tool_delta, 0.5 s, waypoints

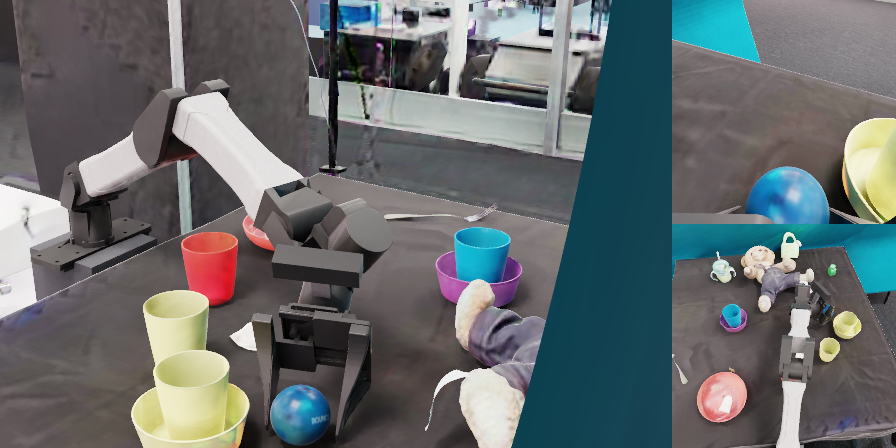R -34 551 829, -18 44 -88, -98 -5 18, 72. Camera 568, 0 37 93, 100 0 0

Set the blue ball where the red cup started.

R509493506505502502501
